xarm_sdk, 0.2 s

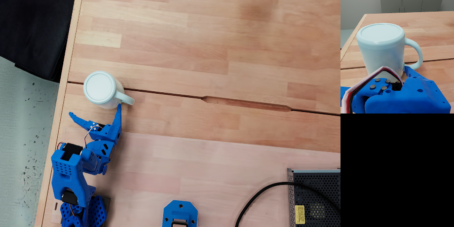R 237 -9 37, 93 -6 -36, -6 -100 0, 105. Camera 168 -233 853, 10 10 -99, 20 -98 -8
arm.set_servo_cartesian([237.0, -8.9, 37.2, -179.6, -68.7, -3.9])
arm.set_gripper_position(778)

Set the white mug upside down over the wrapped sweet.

arm.set_servo_cartesian([217.9, -13.6, 56.0, -179.7, -61.3, -3.8])
arm.set_gripper_position(788)
